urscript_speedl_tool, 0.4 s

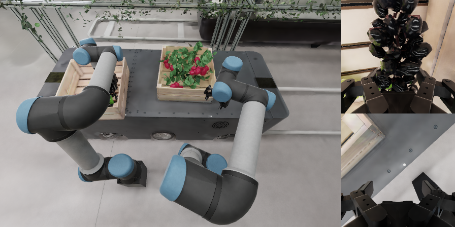R 264 690 481, -1 100 0, 72 0 -69, 85. L -379 744 630, 21 91 -34, 98 -21 4, 61. Camera 832, 2 86 51, 100 -2 0

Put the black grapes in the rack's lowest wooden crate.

speedl(in_tool([0.000, 0.000, 0.000, 0.00, 0.00, 0.00]), a=5) # right
rq_move(0) # right
speedl(in_tool([-0.019, 0.010, -0.045, 0.00, 0.00, 0.00]), a=5) # left
rq_move(192) # left
